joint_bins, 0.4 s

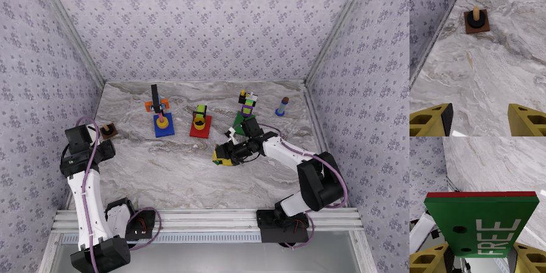R joints 25 85 46 -26 -59 31, 206 -48 125, -16 86 -48, 3 -48 -87, 43. L joints 20 47 54 -58 1 1, 213 389 209, 57 23 -79, 36 -93 0, 47. Camera -169 -1 957, 50 0 -86, 0 -100 -1

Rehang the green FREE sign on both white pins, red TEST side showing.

129 128 129 128 130 130 86 128 128 128 128 128 128 129
